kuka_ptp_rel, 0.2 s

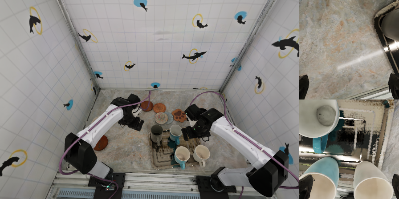R joints 33 78 70 -75 2 20, 208 -178 169, 13 2 -99, 22 -98 1, 95. L joints -28 88 79 -73 1 -5, 262 170 172, 12 -9 -99, -36 -93 4, 95. Camera -124 46 864, 66 3 -75, 4 -100 -1

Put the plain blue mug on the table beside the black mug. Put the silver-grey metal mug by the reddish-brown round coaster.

R: PTP_REL {A1 11.19, A2 -2.64, A3 -1.82, A4 -1.13, A5 2.41, A6 14.04}
R: GRIP(95.7)
L: PTP_REL {A1 -11.02, A2 3.08, A3 2.89, A4 0.71, A5 -2.58, A6 -10.86}
L: GRIP(95.8)
